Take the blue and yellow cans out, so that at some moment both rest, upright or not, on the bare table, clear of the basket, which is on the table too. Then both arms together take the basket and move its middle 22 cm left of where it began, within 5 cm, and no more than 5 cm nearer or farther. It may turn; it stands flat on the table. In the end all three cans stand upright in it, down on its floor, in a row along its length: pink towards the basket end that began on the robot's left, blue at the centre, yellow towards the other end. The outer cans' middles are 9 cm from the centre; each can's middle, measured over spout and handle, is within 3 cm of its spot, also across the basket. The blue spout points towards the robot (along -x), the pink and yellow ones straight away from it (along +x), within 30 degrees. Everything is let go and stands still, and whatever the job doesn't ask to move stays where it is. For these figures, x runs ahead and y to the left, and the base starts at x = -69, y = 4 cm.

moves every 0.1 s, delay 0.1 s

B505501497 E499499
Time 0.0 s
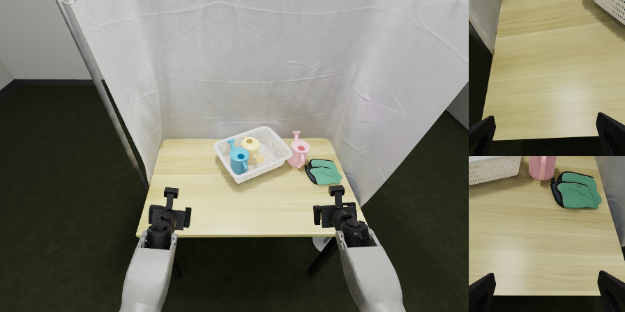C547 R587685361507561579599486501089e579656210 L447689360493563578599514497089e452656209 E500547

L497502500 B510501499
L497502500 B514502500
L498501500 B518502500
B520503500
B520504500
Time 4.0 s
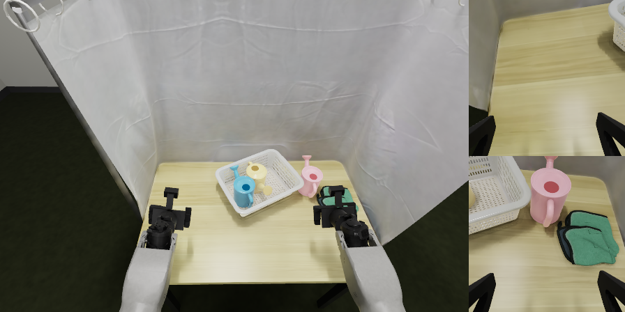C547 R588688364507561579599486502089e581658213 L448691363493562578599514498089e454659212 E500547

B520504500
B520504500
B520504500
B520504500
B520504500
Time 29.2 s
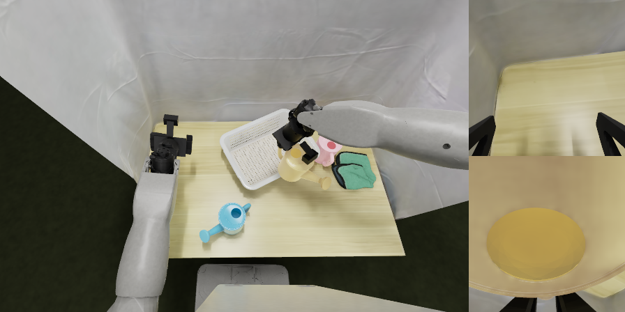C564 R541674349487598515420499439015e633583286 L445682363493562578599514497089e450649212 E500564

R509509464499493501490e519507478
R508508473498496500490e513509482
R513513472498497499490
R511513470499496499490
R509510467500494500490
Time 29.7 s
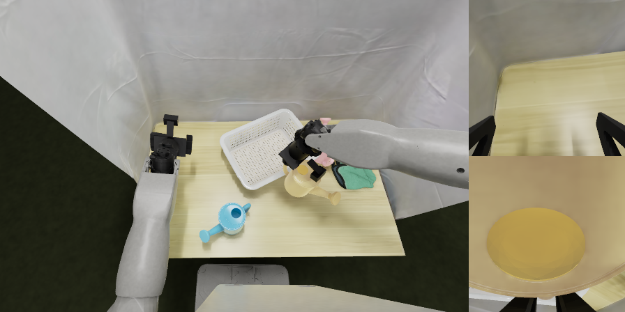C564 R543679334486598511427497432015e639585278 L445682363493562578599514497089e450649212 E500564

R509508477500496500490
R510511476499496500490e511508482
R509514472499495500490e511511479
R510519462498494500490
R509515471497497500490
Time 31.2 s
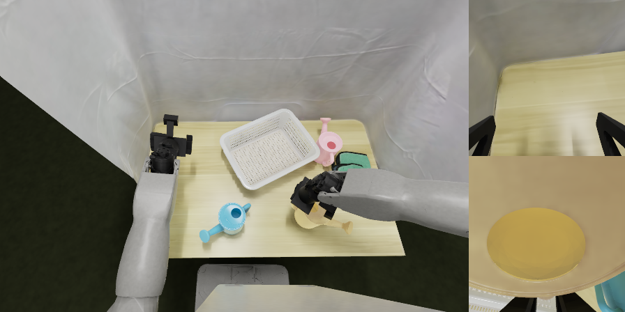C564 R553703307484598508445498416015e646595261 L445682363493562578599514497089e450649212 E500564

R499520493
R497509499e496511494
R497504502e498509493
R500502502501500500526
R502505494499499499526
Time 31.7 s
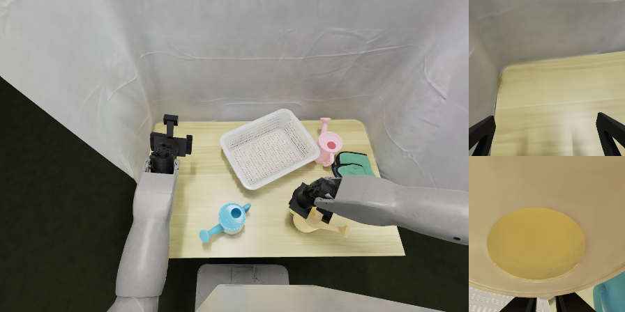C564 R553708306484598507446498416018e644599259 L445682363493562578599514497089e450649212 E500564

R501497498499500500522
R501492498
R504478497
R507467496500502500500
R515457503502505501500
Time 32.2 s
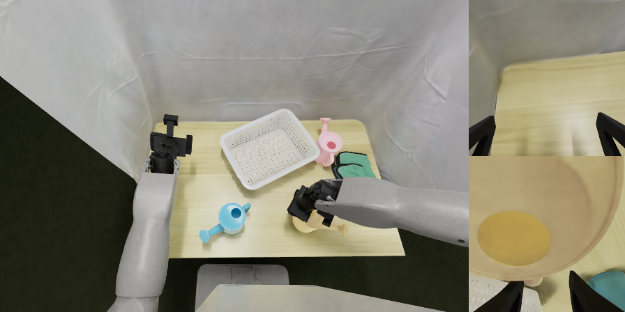C564 R552702302484599505446495416039e647597257 L445682363493562578599514497089e450649212 E500564

R518454509503506501500
R519466517502507501505
R518478527502508501505
R514489525502507501500
R509494527502505501500
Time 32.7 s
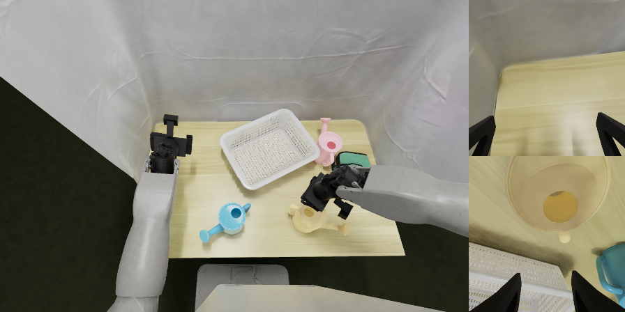C564 R560687311483598511436497423044e653589254 L445682363493562578599514497089e450649212 E500564

R509498532502505501500
R510499538502506501500e496494515
R505497530502504501500e496493514
R504495532502504501500
R505497534502505502500
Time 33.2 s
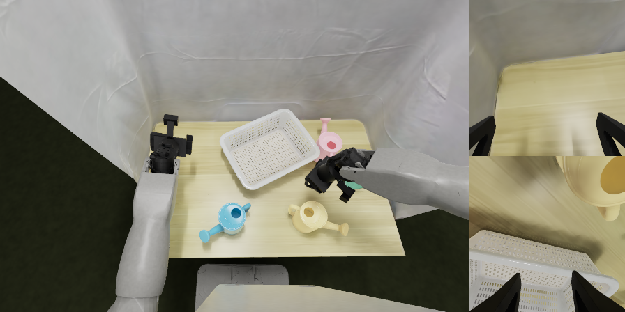C564 R564686325483597515430499428044e652587258 L445682363493562578599514497089e450649212 E500564

R508501537502506502500
R505500527501504501500
R504498528501504501500
R504497532501505502500
R507498539502506502500e491497517
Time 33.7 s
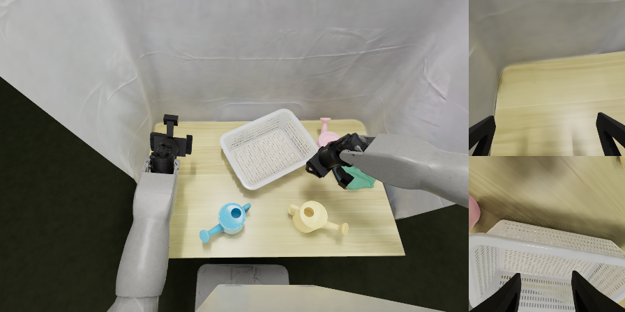C564 R568687339482597518425498434044e650588262 L445682363493562578599514497089e450649212 E500564

R506498529502504501500e494495514
R505496531502504500500
R505497534502505501500
R506500537502506501500
R504499526502504501500
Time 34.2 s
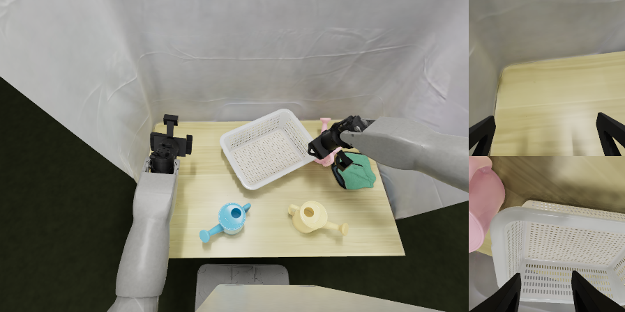C564 R572687355483596523419499442044e646587268 L445682363493562578599514497089e450649212 E500564

R504499527502504501500
R505498531501504502500
R506498535502505501500e488497517
R503496530502504501500
R502495525502503501500
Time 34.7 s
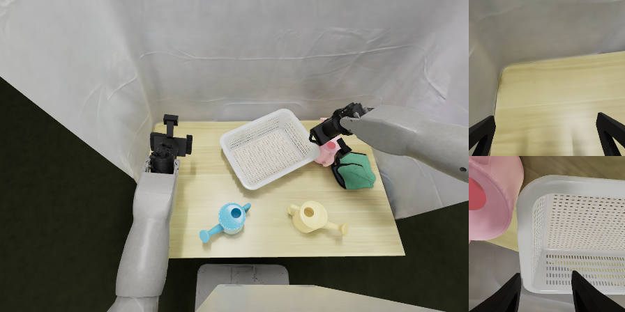C564 R575686369483595527415500448044e641588273 L445682363493562578599514497089e450649212 E500564

R501498518
R502501513501502501500
R502500512
R501500509
R501499509500502500500
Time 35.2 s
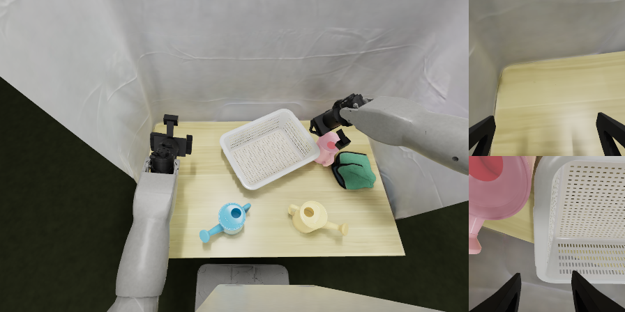C564 R576686375483594528413499450044e639588277 L445682363493562578599514497089e450649212 E500564

R500500507
R500500507
R501499509
R501499507501501501500
R500498504
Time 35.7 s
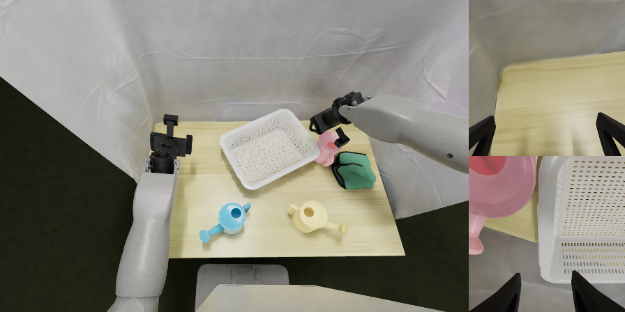C564 R577686378483594529412499452044e637588278 L445682363493562578599514497089e450649212 E500564

hold
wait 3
L502500501e500500501
L509498505502498498500e502500503
L518496509504496495500e505500505
L530495512505494492500e507501507
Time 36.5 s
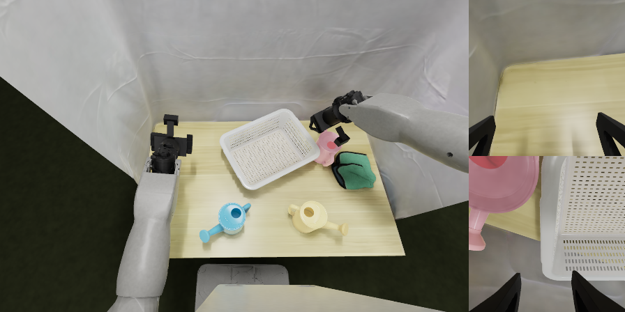C564 R577686378483594529412499452044e637588278 L448682364492561579599512501089e451649213 E500564

L535494514505492491500e509501510
L540495513505490489500e511501511
L541497509503488488500e512500512
L542502505500487487500e512500512
L542505501498487487500e513500512
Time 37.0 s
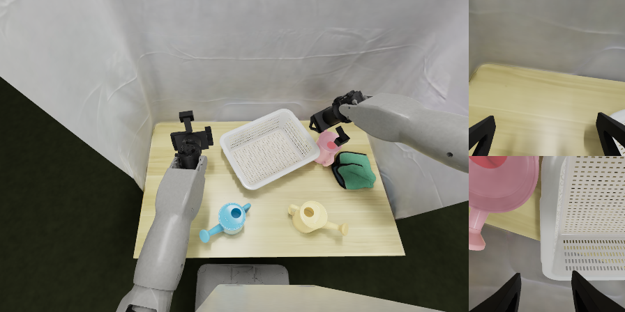C564 R577686378483594529412499452044e637588278 L466681368487559580597492521089e455649217 E500564

L541508496496487488500e512500512
L539510491493487489500e511499511
L536512489492489490500e510499510
L530510489493491492500e509499509
L522507491494494495500e506499507
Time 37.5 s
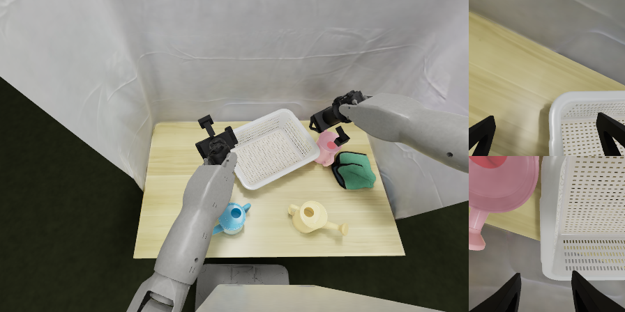C564 R577686378483594529412499452044e637588278 L484686362483571569588479543089e460649221 E500564

L514504494496497497500e504500505
L506501499e502500503
hold
hold
hold
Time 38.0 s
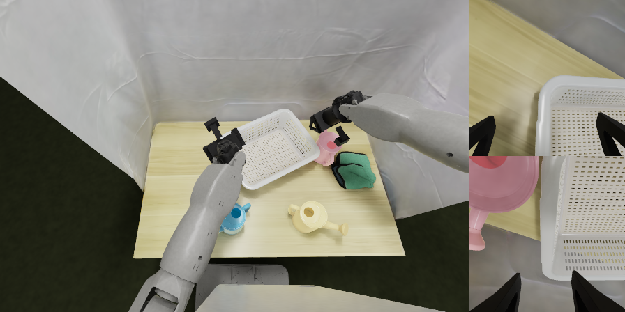C564 R577686378483594529412499452044e636589279 L488688361483574566586479546089e461649223 E500564

hold
R499509502497500498500 L501507502500500500460
R498518504495500497500 L501514504500500500460
R495529507493501496500 L502523505499500500470e515499502
R491536506492500496500 L504528506499501500491e518499503
R491524504495500497500 L506520503
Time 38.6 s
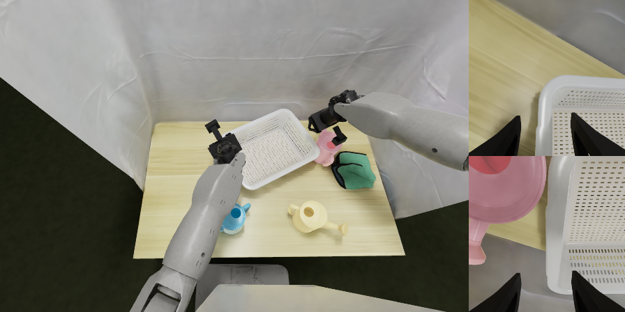C564 R577694381488597523411500454044e630591283 L487695363482574565586479546044e463649224 E500564

R492522503497500498500 L506519502
R494527501496500499500 L501521504
R503521503497501498500 L501513505
R501519498 L501512501e507499501
R497518498 L502513501e507500500
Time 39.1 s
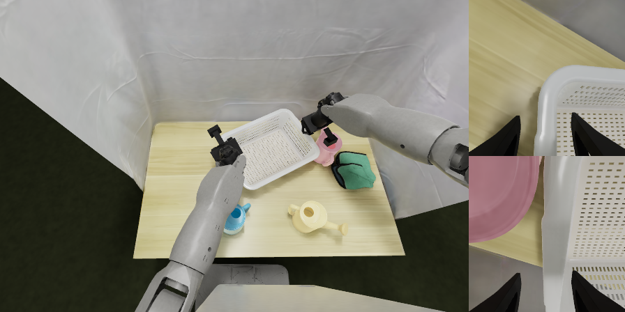C564 R574703383490598518411499454044e620596288 L489704364483574565587480546045e466648226 E500564

R501515500 L503511500
R498512497 L501509499
R498506497499499500460 L500503500501500500460
R500503498499499500460 L500502500500500500460
R502502500500500500470e499505497 L500501499500500500470
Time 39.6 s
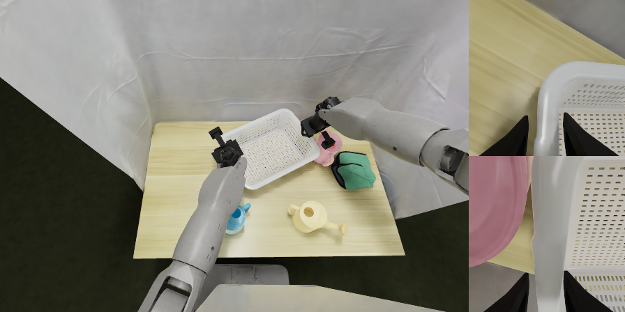C564 R574707383489598518412498453021e618598288 L490706365484574566586478545021e468648226 E500564

R504502500500500499479e499506496 L499502498500500500480
R504504498500500498479 L499501499500500500480
R503504498500500499479 L499501499500500500480
R503502499 L499500500
R503501499 L499499500
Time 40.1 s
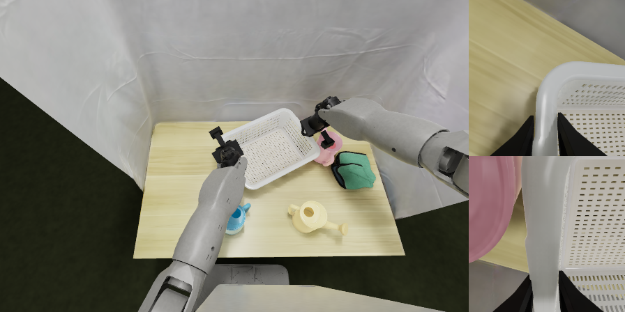C564 R574707383489598518412498453021e618598287 L490706364484574566586478546021e468648226 E500564

R502495500 L500493500
R501489500 L499488500
R500483500 L499484500
R500480501 L499480501
R501485501 L499483503
R500488503 L499487504
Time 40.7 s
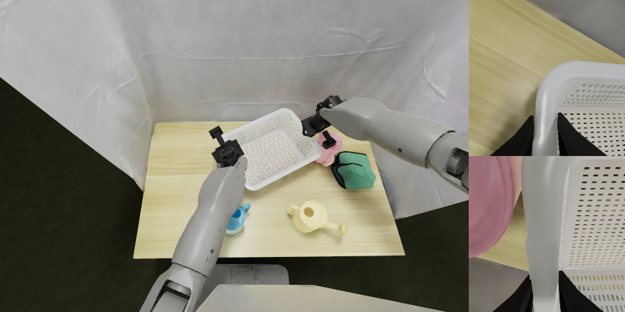C564 R574703382489598517412499453021e620597286 L490702363484575564586479546021e468648225 E500564

R500493502 L499493502e506500499
R500496501 L499495502e506500499
R501497501 L500497502
R501497502 L500497502
R501497502 L500497502
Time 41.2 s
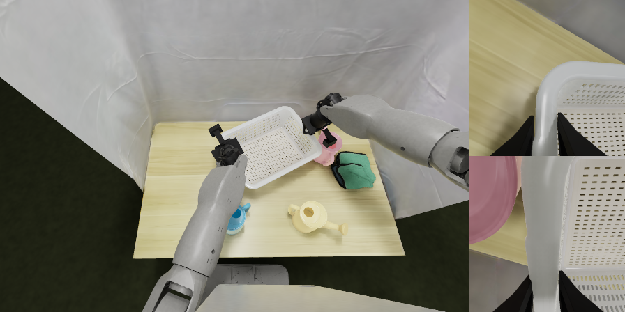C564 R573702382489598518412499453021e621597286 L490701363484575564586479546021e469648224 E500564

R500497502 L500497502
R500497501 L500497501
L499497501
L499498501
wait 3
R492500496499502500490 L490500503500502500490
R483501493499504500490 L480500505500504500490
R471501490500506500490 L469499508500506501490
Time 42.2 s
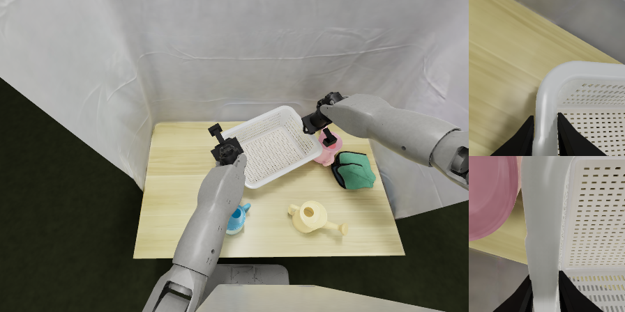C564 R572700381491598517411500455021e621597286 L488700364486575565587478544021e466648225 E500564

R465503487501507501490 L461500509500507501490
R472504488500505500490e495501503 L466502507499506501490
R472503488500505500490e494497506 L466502506499506501490
R469498490500506500490 L466500509500506500490e473498504
R468496493501506500490 L466497512501506500490e474498506
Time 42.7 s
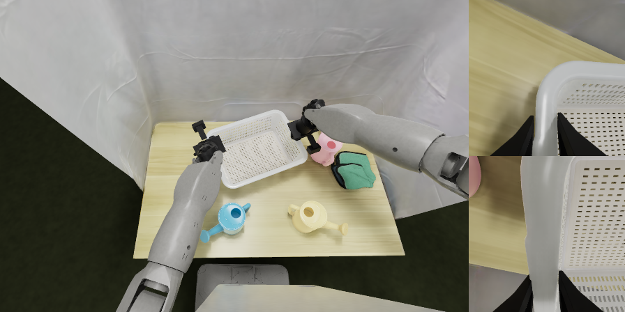C564 R558701375493598518406500466021e618600286 L473701368494575566592478534021e453648227 E500564

R466501488501506501490 L463499510500506501490
R465504484500507501490e489504504 L462503507500507501490
R466505484500506501490e488501506 L466503506499506501490
R466504486500506500490 L465503507499506501490
R465500489500506499490 L463500512501506500490
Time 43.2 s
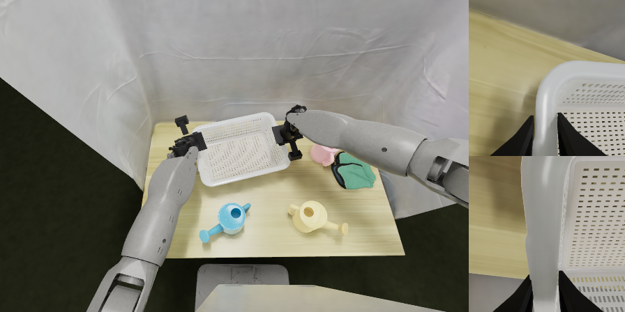C564 R544702369495598519403500476021e613603287 L458702372501575566595478523021e440646230 E500564

R465502488500506500490 L464500511501506501490
R465508486500506501490 L463506508499506501490
R464512484500507501490 L465511506499506501490
R472510487499505501490e483508502 L476508505499505500490
R478512489499503501490e485506502 L479510504499503501490e479491508
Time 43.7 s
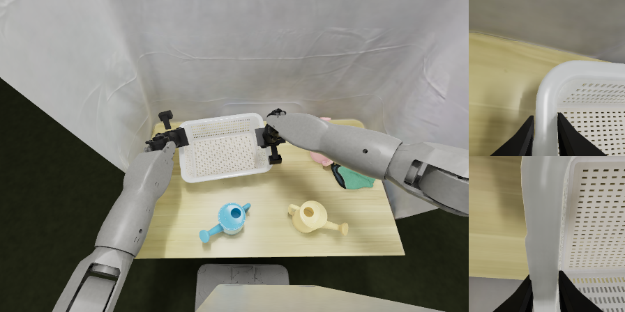C564 R528703365497598521401500487021e605608287 L443703377508574567597478512021e428643234 E500564

R482514492499503500490 L482515503499503501490
R485512495 L487510506
R490510496 L489508503
R496506497500501500524 L495507499500500500525
R498505497500500501524 L498506498500500500525
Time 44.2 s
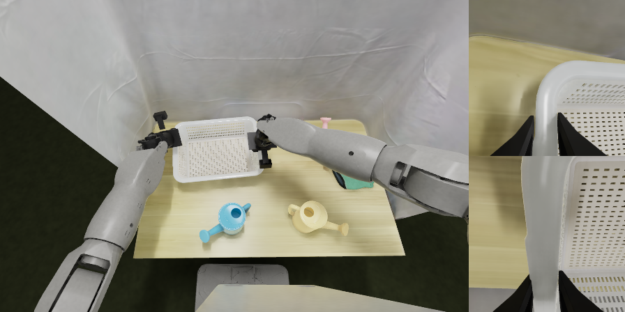C564 R524706365498598521401500490022e601610288 L439706379510574567597478509022e423640237 E500564

R498504496499500501522 L498505497499500500523
R496502496499501501505 L499505497499500500505
R496493498 L500496497
R496485498 L500488496
R497474497500500502510 L500475493499503501496
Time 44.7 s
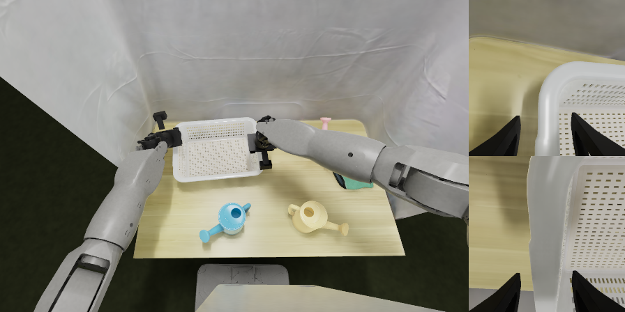C564 R523706362499598520401501489044e602609288 L439704379510574567597479509045e421640237 E500564

R503466499501501501510 L502463492500506500500
R508463501502501501506 L506462487500512501500
R510465500502501501500 L510468481500516502500
R512475496502502501500 L518480477500518503500e458481491
R514482495502502502500 L525490475500519503500e460479494
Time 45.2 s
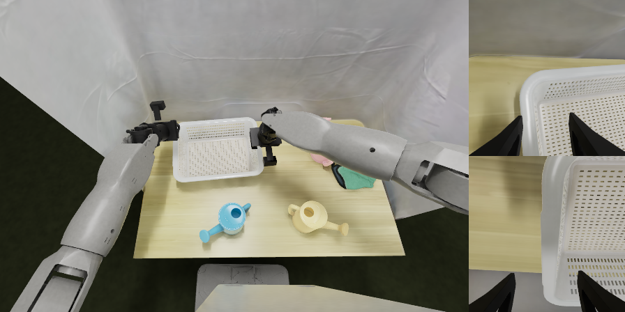C564 R527690362499597523401501490054e610605287 L444686374522573565597480489041e411636233 E500564

R510490497 L517497482500513502500
R513495496501501501500 L514497487501511502500
R515496497502501501500 L522499485501513502500
R512495496 L527503482500513501500
R517498496501502501500 L525501483500513501500e481486505
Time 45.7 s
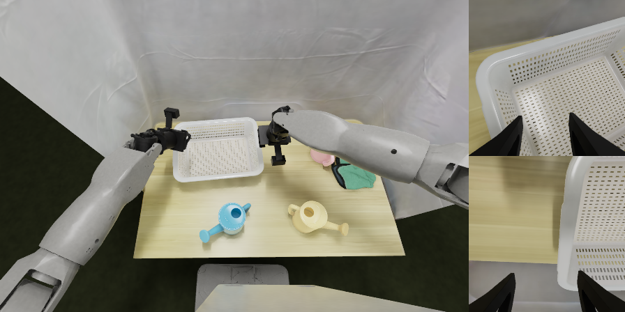C564 R533686360498597526400500490054e618602284 L457687364536574557592482465041e400630232 E500564

R520500496502502501500 L526499483501515502500e480484508
R517501496 L519496488501513502500
R518501496 L519496490502512502500
R518500496501501501500 L527499485502514501500
R514499496 L527501483501513501500
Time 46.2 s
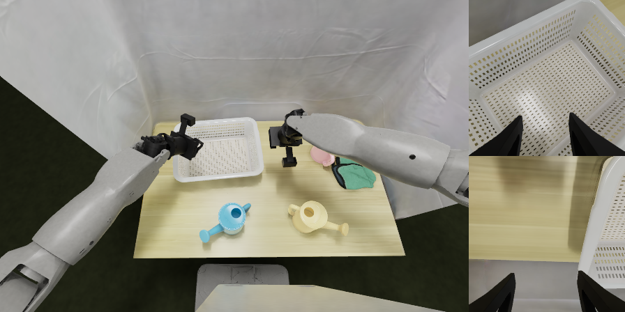C564 R542686359498596528400500492054e625600280 L470686357547573549581485443041e395625235 E500564

R518500496502502500500 L525500484501513501500e492491510
R519500496 L527500483501515501500e492490512
R515500495501501501500 L522498487501513501500
R517500496501501501500 L522496490502512501500
R518500496502501502500 L527498486502515501500
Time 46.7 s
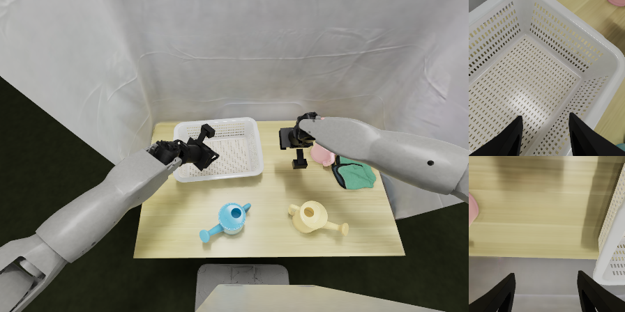C564 R551685358499595532400501494054e632598276 L483686348556573538566488426041e393622240 E500564

R516500496 L526500484501513500500
R519501496501502501500 L526499485501513500500
R519500496502502501500 L529499484502515500500
R515500496 L526498487502513500500
R517501495501501500500 L527498487502512500500
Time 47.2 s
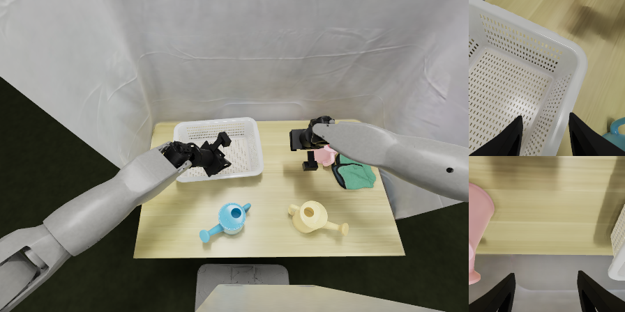C564 R560685357498594535400500495054e638596271 L496686340564573525546490412041e393621245 E500564

R518500496502501501500 L531499484501515500500
R515500495 L529499484501513499500
R519501495 L530497487502513499500
R519501495501501500500 L530499485502515500500
R516500496 L527500486501513500500
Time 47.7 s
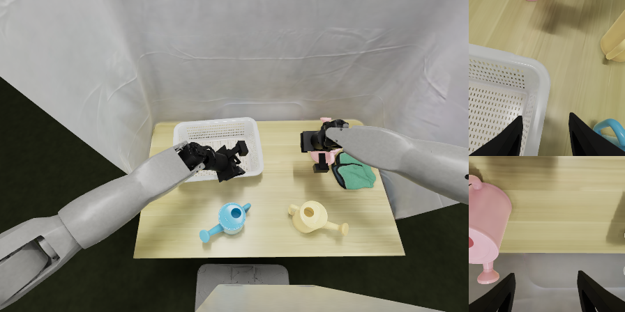C564 R569684356499593538400500496054e643593267 L509686331568573510522493403041e397621251 E500564

R516501495502502501500 L530497487501512499500
R518501495 L531499483501515499500
R516501495 L527501485501513499500
R518501495501501501500 L529499487501513499500
R518500496502501501500 L530500483501515500500
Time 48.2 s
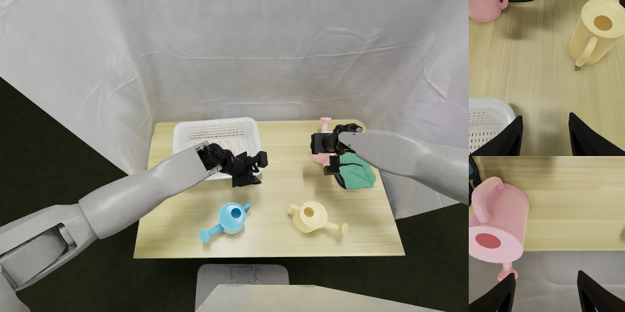C564 R578684355499591540400500497054e648590262 L523685323570571496499495400041e403622258 E500564

R516501495 L527500487502513500500
R519501495501501501500 L530498486501513498500
R518500496502501501500e509497486 L531500483501514499500
R517501495e508498487 L527501485501512499500
R516503493501502501500 L529499485501513499500
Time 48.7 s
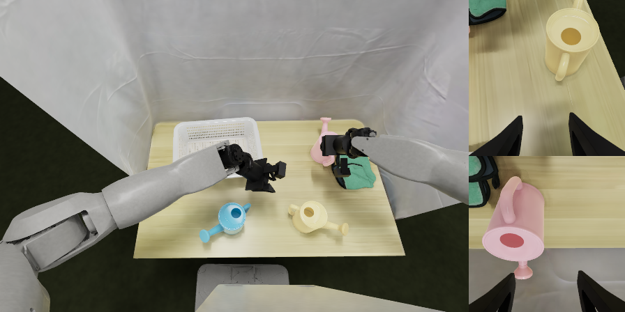C564 R587684353500590543400501499054e652588257 L536685314568571481475498403041e411622266 E500564

R513501496 L525500487501512499500
R513500497 L523500489501511499500
R511500498501501501500 L519499491500508499500
R508500498 L514502492500507500500
R506500498 L512502493500506500500
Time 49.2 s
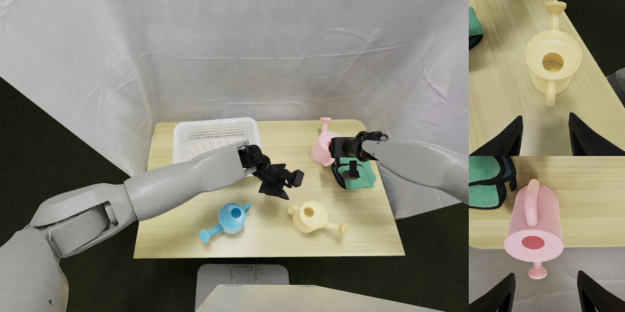C564 R593684352500589545400500500054e655586253 L546684309565570471459499409041e419623271 E500564

R504500498 L510502493500505500500
R503500499501500501500 L509501494500504500500
R502500499 L508501494500504500500
R503500498 L507502495500503500500
R502500498 L507501495500503500500
